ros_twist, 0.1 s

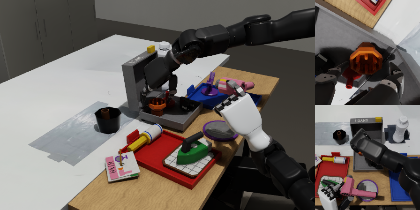R 555 68 64, 15 -21 -97, 84 54 1, 70, tips 22 51 204, 19 139 201, 3 68 134, -20 76 137, -43 84 138. L 307 100 188, 68 -65 35, 12 57 82, 41, tips 5 81 186, 9 144 182, 20 97 133, 42 104 129, 65 111 125. Camera 57 906 578, 45 -76 -48, -86 -51 1

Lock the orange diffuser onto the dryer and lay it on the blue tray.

right_twist: {linear: {x: 0.000, y: -0.002, z: -0.009}, angular: {x: 0.06, y: 0.01, z: -0.02}}
right_gripper: {position: 0.068}
right_thumb: {thumb_x: 0.000, thumb_y: 0.000, thumb_z: 0.000}
right_index: {index_x: 0.000, index_y: 0.000, index_z: 0.000}
right_middle: {middle_x: 0.000, middle_y: 0.000, middle_z: 0.000}
right_ring: {ring_x: 0.000, ring_y: 0.000, ring_z: 0.000}
right_little: {little_x: 0.000, little_y: 0.000, little_z: 0.000}
left_twist: {linear: {x: 0.002, y: -0.006, z: 0.006}, angular: {x: 0.04, y: -0.02, z: -0.03}}
left_gripper: {position: 0.031}
left_thumb: {thumb_x: 0.000, thumb_y: 0.000, thumb_z: 0.000}
left_index: {index_x: 0.000, index_y: 0.000, index_z: 0.000}
left_middle: {middle_x: 0.000, middle_y: 0.000, middle_z: 0.000}
left_ring: {ring_x: 0.000, ring_y: 0.000, ring_z: 0.000}
left_little: {little_x: 0.000, little_y: 0.000, little_z: 0.000}
